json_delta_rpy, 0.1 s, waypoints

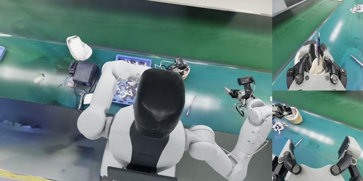R 355 -451 280, 76 30 -58, 36 -93 -1, 120. L 479 -203 131, 48 -84 -24, -87 -50 0, 9. Camera -98 33 1428, 28 4 -96, 15 -99 0

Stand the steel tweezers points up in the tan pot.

{"left": {"position": {"x": -1.1, "y": 0.0, "z": -10.7}, "rotation": {"roll": 0.3, "pitch": -0.4, "yaw": 0.0}, "grip": 0.00}}
